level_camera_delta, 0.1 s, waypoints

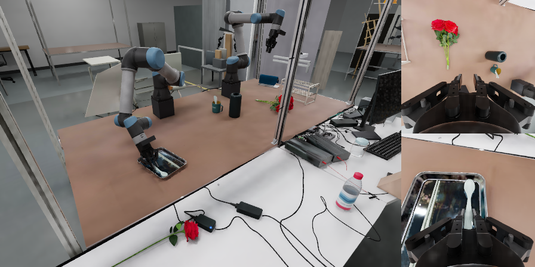R -268 752 921, 45 81 -37, -63 0 -77, 16. L 577 278 1866, -22 96 -17, -76 -28 -59, 28. Camera 777, 0 51 86, 100 1 0

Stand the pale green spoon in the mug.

R500498502501501501504 L500500501500500500501
